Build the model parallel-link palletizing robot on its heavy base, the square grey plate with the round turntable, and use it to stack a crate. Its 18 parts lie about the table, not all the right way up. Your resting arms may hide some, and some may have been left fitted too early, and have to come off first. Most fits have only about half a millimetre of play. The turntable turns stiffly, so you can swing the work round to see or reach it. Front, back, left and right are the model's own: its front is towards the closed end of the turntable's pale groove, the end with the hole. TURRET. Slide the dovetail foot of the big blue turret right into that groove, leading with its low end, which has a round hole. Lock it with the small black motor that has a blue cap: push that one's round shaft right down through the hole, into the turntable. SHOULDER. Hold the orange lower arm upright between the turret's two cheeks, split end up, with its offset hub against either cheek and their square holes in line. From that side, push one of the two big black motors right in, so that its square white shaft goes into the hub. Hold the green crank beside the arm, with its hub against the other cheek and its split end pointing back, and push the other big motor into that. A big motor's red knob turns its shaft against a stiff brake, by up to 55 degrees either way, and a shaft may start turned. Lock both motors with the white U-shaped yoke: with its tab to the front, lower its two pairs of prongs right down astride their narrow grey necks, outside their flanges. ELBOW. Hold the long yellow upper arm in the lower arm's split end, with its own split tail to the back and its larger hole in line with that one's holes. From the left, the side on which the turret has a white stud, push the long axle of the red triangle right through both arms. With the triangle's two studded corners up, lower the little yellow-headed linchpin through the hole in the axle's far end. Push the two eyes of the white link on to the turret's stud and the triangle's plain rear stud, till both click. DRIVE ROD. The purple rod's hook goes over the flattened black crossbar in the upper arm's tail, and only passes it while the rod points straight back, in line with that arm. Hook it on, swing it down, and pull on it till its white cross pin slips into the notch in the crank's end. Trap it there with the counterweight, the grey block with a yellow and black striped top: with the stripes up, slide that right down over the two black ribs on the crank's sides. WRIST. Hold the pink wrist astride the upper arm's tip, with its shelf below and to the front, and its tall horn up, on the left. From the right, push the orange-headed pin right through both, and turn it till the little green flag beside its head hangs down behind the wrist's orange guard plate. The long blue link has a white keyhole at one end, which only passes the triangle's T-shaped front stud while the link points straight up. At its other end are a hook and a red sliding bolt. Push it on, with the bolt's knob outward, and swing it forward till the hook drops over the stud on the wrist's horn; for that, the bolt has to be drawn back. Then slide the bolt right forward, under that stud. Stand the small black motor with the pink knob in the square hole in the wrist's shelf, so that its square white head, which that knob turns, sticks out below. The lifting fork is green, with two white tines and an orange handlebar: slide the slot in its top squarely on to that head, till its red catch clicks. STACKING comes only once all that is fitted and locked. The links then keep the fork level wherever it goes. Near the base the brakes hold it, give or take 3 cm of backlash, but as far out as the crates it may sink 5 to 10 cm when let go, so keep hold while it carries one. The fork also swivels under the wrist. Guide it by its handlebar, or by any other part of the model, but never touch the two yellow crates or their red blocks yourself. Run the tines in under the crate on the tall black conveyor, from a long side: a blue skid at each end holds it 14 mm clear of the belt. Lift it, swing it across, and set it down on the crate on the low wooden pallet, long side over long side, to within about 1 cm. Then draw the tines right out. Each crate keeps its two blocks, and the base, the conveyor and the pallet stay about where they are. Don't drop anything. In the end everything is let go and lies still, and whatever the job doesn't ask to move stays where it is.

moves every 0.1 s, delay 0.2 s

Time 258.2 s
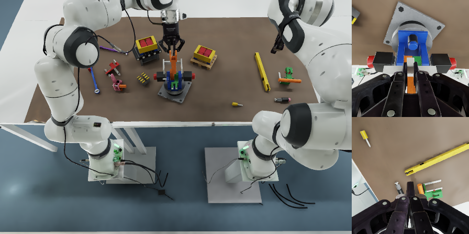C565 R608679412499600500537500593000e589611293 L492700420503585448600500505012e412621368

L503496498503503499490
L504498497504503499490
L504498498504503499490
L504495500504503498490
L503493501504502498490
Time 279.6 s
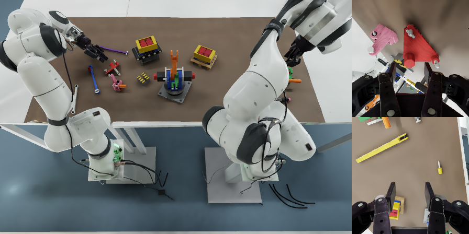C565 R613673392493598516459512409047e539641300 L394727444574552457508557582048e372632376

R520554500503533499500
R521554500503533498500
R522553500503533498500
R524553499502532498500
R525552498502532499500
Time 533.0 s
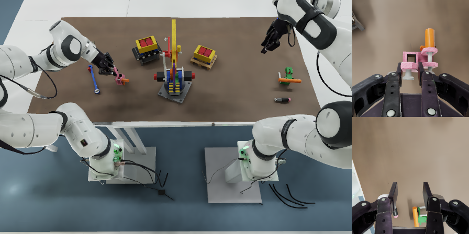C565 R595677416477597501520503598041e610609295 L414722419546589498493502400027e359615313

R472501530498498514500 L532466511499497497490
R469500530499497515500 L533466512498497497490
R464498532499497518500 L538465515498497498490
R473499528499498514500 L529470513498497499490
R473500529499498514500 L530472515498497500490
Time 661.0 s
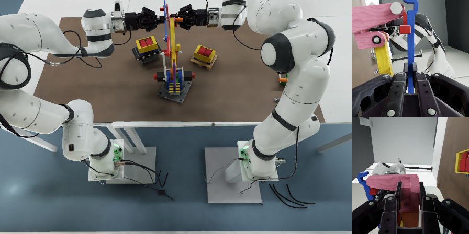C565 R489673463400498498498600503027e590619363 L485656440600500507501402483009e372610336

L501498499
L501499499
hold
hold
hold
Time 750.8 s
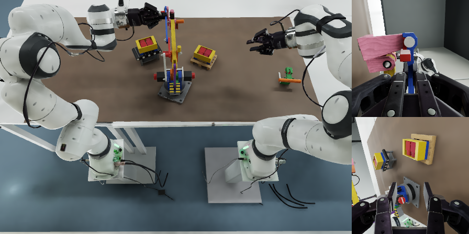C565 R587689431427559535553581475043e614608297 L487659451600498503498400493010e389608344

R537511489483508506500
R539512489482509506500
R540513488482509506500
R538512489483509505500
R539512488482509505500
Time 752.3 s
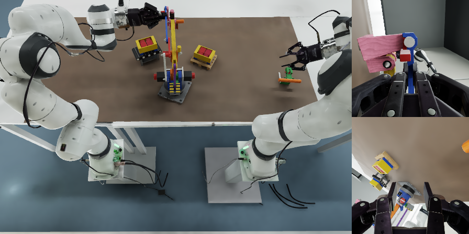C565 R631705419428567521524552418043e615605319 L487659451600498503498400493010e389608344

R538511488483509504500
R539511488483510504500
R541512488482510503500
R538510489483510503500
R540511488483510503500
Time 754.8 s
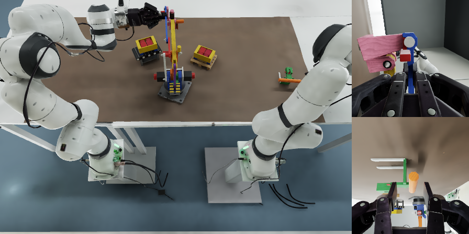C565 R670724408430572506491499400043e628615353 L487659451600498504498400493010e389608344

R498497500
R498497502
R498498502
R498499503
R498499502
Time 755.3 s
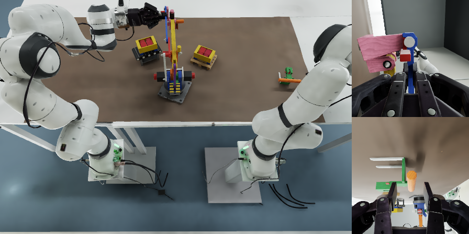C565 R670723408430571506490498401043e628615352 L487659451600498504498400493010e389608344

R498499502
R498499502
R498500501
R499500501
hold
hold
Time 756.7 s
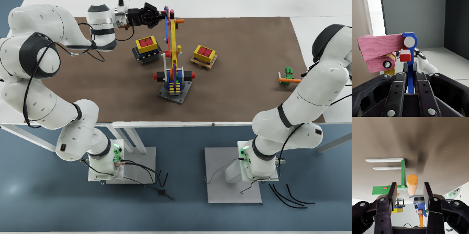C565 R665727408428570506490497401043e628615353 L487659451600498504498400493010e389608344

R490509500
R492507499
R492507499503500499500
R492506499503500499500
R493505499503500498500
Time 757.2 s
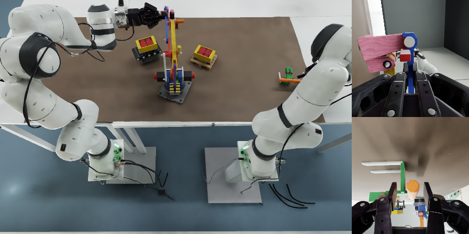C565 R663730408428570506489497401043e627615353 L487659451600498504498400493010e389608344

R495504499503500498500
R496502499503499498500
R496501499503499498500
R497500499503499498500
R497500499503499498500
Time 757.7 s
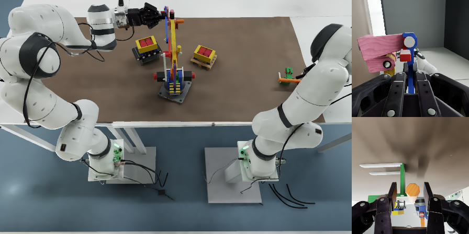C565 R662732409428569506488497401043e627615353 L487659451600498504498400493010e389608344

R496500499
R497499499
R498499499
hold
hold
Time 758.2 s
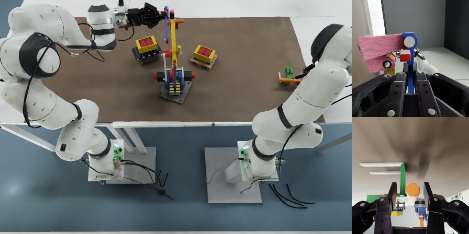C565 R661732409429570507489499401043e626614352 L487659451600498504498400493010e389608344

R502501499
R502502499
R502502499
R502502499
R502502499
R502502499
R502502499
R502502499
R502502499
R502502499
R502502499
R502502499
R502502499
R502501499
R502501499
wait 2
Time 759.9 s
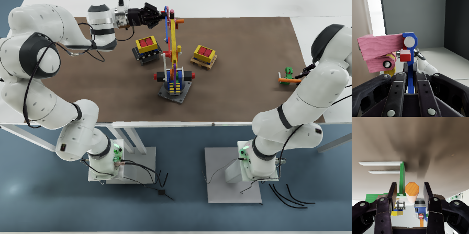C565 R660732408429570508489500401043e626614351 L487659451600498504498400493010e389608344

R502499501
hold
hold
hold
hold
hold
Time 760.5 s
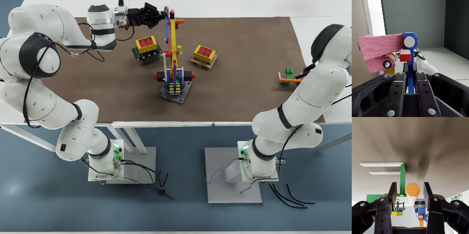C565 R661732408430571507489500401043e626614352 L487659451600498504498400493010e389608344

hold
R500499499
R500499498
R501499498
R501499498
R500499498500500501460
R500499499500500501460
R499500499500500501460
R500500499500500501475
R500500500500500500481
R500500500500500500481
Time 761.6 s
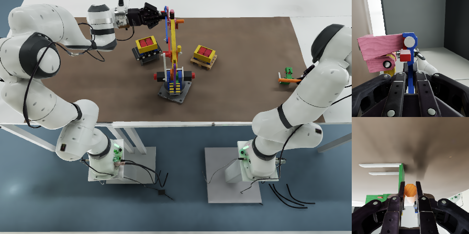C565 R661732408430571507489499401019e626614352 L487659451600498504498400493010e389608344

R500500501500500500481
R499500501
R499500501
R499500501
R499500501
R500500501
R500500501
R499500501
R499500500
R499484501
R498468501
R486462504
R473459507
R460460509
R462468506
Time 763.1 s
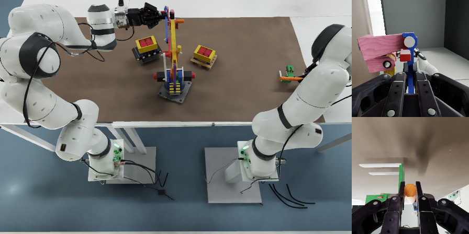C565 R661727409429570506491499400019e626614350 L487659451600498504498400493010e389608344

R456476505500501500490
R453484504
R448489506500501499490
R455492505
R454491506
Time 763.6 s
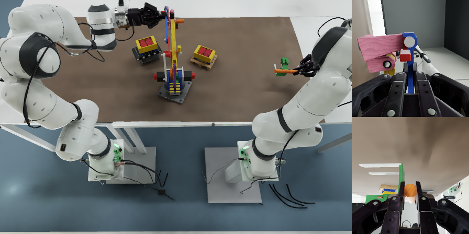C565 R649718414428570504492498400019e621610343 L487659451600498504498400493010e389608344

R453489506501502499490
R449488508
R456489506
R454488508502503500490
R452488509502503500490
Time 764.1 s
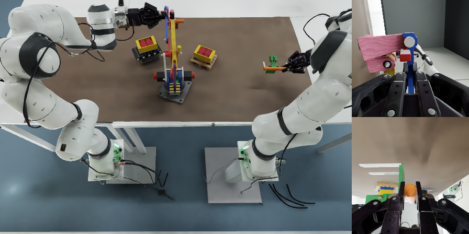C565 R635717418429571501495496400019e618608337 L487659451600498504498400493010e389608344

R448487511502503501490
R454488510502504501490
R453488510502504501490
R452488510502504501490
R448487511502504502490
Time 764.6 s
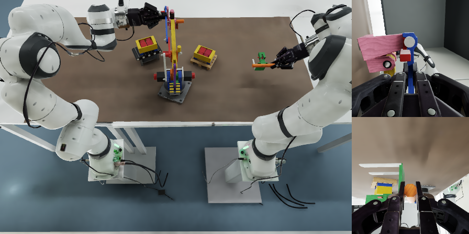C565 R620715422430571498498495400019e615606334 L487659451600498504498400493010e389608344

R456488508502505502490
R455488508502505501490
R454487508502505501490
R449486510502504502490
R456487507502504502490
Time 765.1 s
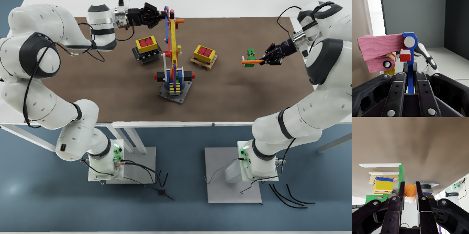C565 R606713427430571497499495400019e613606332 L487659451600498504498400493010e389608344

R456488507502504501490
R455488508501505501490
R451487509501505502490
R458487507501504502490
R458487508501504501490
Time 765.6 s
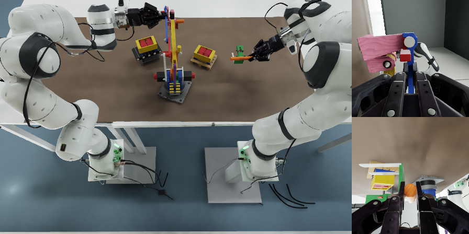C565 R591711431430571496500495400019e610606332 L487659451600498504498400493010e389608344

R457486510501504501490
R453484512502504501490
R460485511502504502490
R459486512501504502490
R459486513501504502490
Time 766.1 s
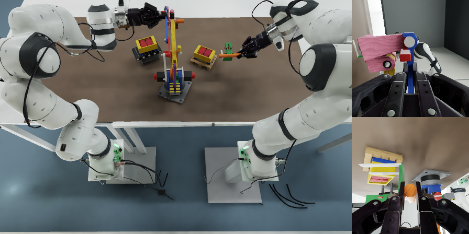C565 R575709435430571495502495400019e608606333 L487659451600498504498400493010e389608344

R455487515500504501490
R461490514500504501490
R459491516500504501490
R458492518500504501490
R454493520499504501490
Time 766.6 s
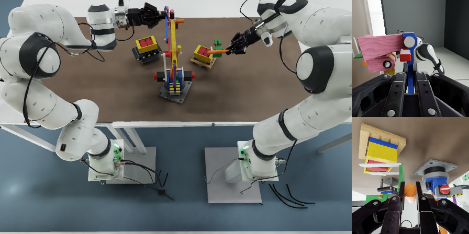C565 R561705438430571495503496400019e605606333 L487659451600498504498400493010e389608344

R461494518499503501490
R460494518499503502490
R458493519499503502490
R454492521499504502490
R461493519500504501490
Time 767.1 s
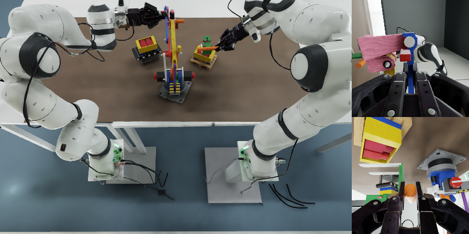C565 R547703442430571494504495400019e602607337 L487659451600498504498400493010e389608344

R459493519500504501490
R457492519499504502490
R453490520499504502490
R460492518499503502490
R458492519499503502490
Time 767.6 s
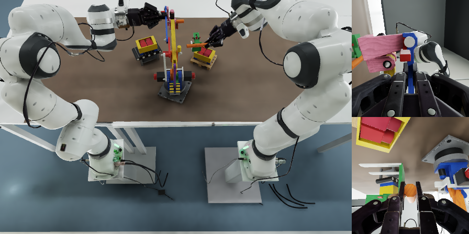C565 R533702446430571493505495400019e599608342 L487659451600498504498400493010e389608344

R457492520499503502490
R453490521500504502490
R459491519500504501490
R461490517500504502490
R465489515499504502490
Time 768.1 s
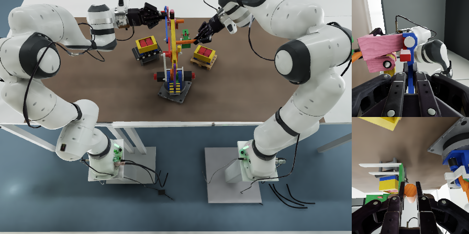C565 R518700451430571491507494400019e595611348 L487659451600498504498400493010e389608344

R469489514499504502490
R472489514499504501490
R476490512500504501490
R479484507500504501490
R481477502500504501490
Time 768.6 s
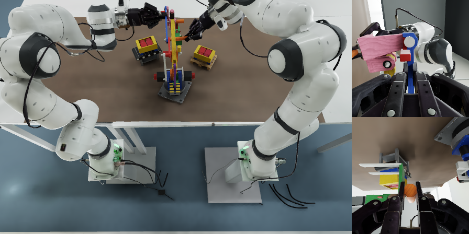C565 R507698454430570491507494400019e591613353 L487659451600498504498400493010e389608344

R486479501500504500490
R491484501500504500490
R496490501500503500490
R500493500500503499490
R500494500500503499490
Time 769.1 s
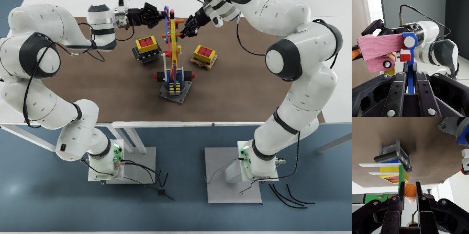C565 R502693455429570491507494400019e590614354 L487659451600498504498400493010e389608344

R500494500500503499490
R500494500
R501495499
R501496499
R502497498
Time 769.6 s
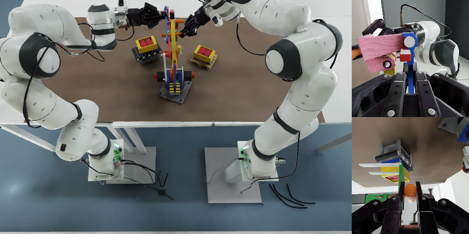C565 R501693455429570492505493400019e590614353 L487659451600498504498400493010e389608344

R502499498
R503501498
R503503498
R502503498
R502502498
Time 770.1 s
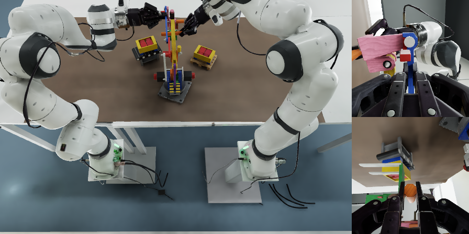C565 R501691455429570493504494400019e590613353 L487659451600498504498400493010e389608344

R501501498
hold
hold
hold
hold
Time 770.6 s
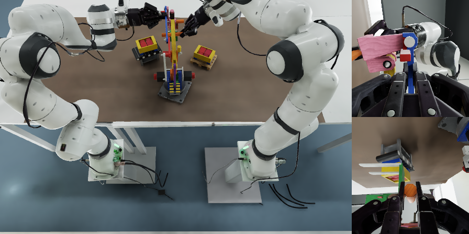C565 R502692455429570493504493400019e590613352 L487659451600498504498400493010e389608344

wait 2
R500497501
R500494500
R499493500
R499491500
R499490500500500501490
R499491500
R500490500
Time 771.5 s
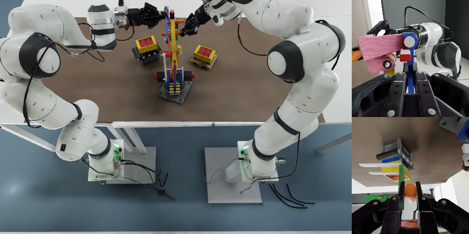C565 R502690455429570493504494400019e590612351 L487659451600498504498400493010e389608344

R499490499
R499490499
R499490498
R499491497
R499492496
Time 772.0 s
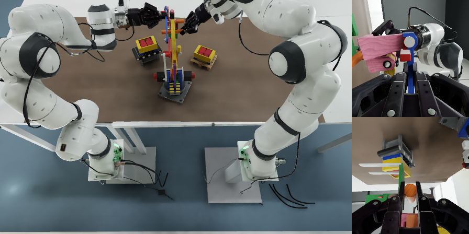C565 R502687455429570495504496400019e591612350 L487659451600498504498400493010e389608344

R499493495
R500494495
R500495494
R500497495
R500498495
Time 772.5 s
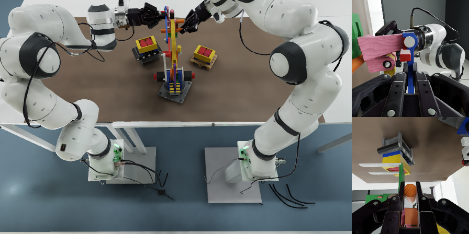C565 R502685454428569495504496400019e591611349 L487659451600498504498400493010e389608344

R501499496
R501499496
R501499496
R501499496
R501498497
R501498499
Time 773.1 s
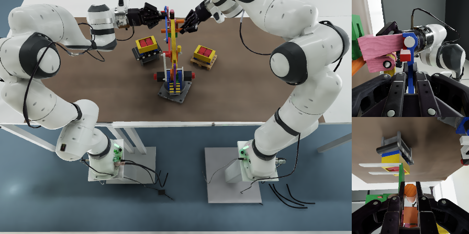C565 R501685453428570494504496400019e591611349 L487659451600498504498400493010e389608344

hold
hold
hold
hold
R499500500
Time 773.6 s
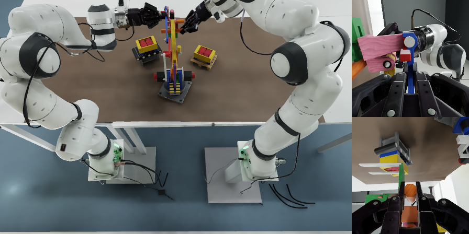C565 R502684453429570493504494400019e592611349 L487659451600498504498400493010e389608344

R499500499
R499499498
R499499497
R500499496
R500499495
R500499494
R500500492
R500500491
R500501490
R499500490
R499501490
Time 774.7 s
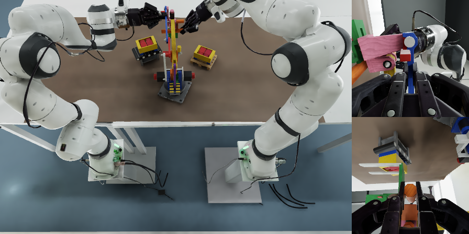C565 R502684452429570493504494400019e592611348 L487659451600498504498400493010e389608344

R499501490
R499501490
R498501490
R498501490
R498501489
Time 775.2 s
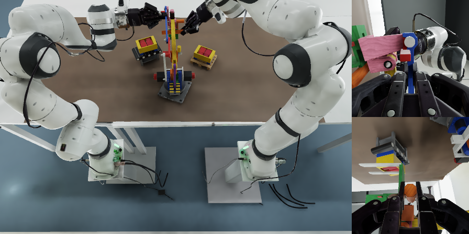C565 R503683450429570493504494400019e592610346 L487659451600498504498400493010e389608344

R498501489
R498502489
R497502489
R497502489
R498502489
